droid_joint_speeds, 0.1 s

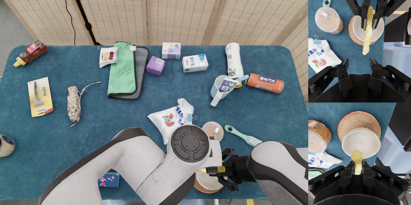R joints 15 -23 -37 -173 33 138 0, 267 -231 119, 3 59 -81, -100 4 0, 16. L joints -32 1 -19 -144 -6 149 -1, 296 -127 149, 0 -9 -100, -100 1 0, 55. Camera 233 -33 834, 37 0 -93, -1 -100 0

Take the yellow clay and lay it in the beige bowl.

[0.04, 0.24, -0.21, 0.04, 0.07, 0.03, -0.33, 1.00, 0.00, 0.00, 0.00, 0.00, 0.00, 0.00, 0.00, 0.36]
